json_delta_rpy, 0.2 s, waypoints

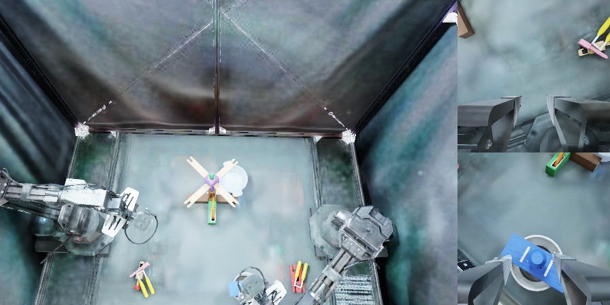R -211 -115 181, 46 36 -81, 61 -79 -2, 41. L -1 272 192, 0 -14 -99, -92 39 -5, 28. Camera -253 -18 1228, 43 -3 -90, 1 -100 3

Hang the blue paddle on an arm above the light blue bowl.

{"right": {"position": {"x": 2.6, "y": -2.4, "z": -4.4}, "rotation": {"roll": -0.5, "pitch": -0.5, "yaw": 0.0}, "grip": 0.68}, "left": {"position": {"x": -0.1, "y": 0.1, "z": 1.0}, "rotation": {"roll": -0.6, "pitch": 0.6, "yaw": 0.4}, "grip": 0.48}}
